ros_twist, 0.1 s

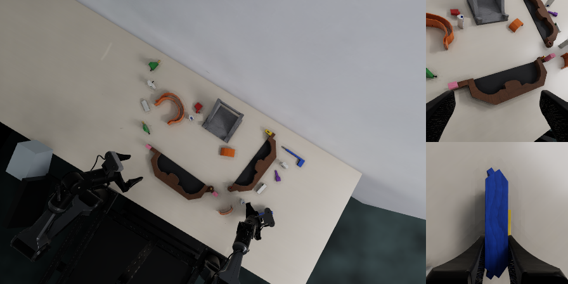R 286 -376 35, 19 -27 -94, -69 -72 6, 21. L 226 186 254, 51 -46 -73, -43 -87 25, 100. Camera 399 -84 1314, 7 5 -100, 50 -86 -1

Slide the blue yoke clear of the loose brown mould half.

right_twist: {linear: {x: -0.017, y: -0.003, z: -0.017}, angular: {x: 0.01, y: 0.01, z: -0.03}}
right_gripper: {position: 0.000}
left_twist: {linear: {x: 0.000, y: 0.000, z: 0.000}, angular: {x: 0.00, y: 0.00, z: 0.00}}
left_gripper: {position: 0.100}
